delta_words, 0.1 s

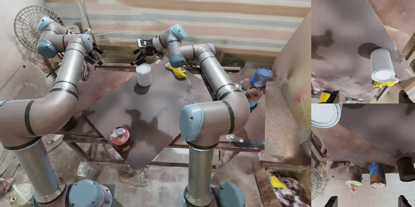R -114 709 800, -78 61 9, -10 1 -99, 87. L -279 711 799, 70 71 9, -14 1 99, 87. Camera 1061, 2 82 57, 100 -3 0

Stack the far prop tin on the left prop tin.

R right 18 down 16 away 12 tipaway 0 open 1 L right 16 down 15 away 11 tipaway 0 open 1
